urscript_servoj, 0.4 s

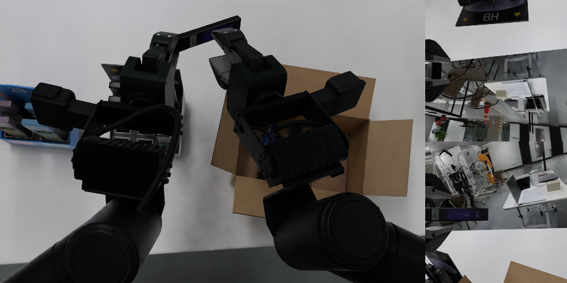R joints -46 -25 63 -106 -148 -47 -27, 591 10 262, 81 41 -43, -49 6 -87, 39. L joints -35 26 -51 -109 116 -45 52, 592 87 264, 86 -17 -49, 49 -6 87, 22. Camera 326 28 803, 24 -1 -97, 0 -100 0
servoj([-0.8083, -0.4422, 1.1022, -1.8534, -2.5778, -0.8263, -0.4647]) # right
rq_move(162) # right
servoj([-0.6134, 0.4530, -0.8933, -1.9072, 2.0245, -0.7933, 0.9068]) # left
rq_move(201) # left

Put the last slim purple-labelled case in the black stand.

servoj([-0.8914, -0.5974, 1.1744, -1.9197, -2.5785, -0.6878, -0.6578]) # right
rq_move(173) # right
servoj([-0.6631, 0.6239, -0.9672, -2.0300, 1.9700, -0.6443, 1.0475]) # left
rq_move(231) # left
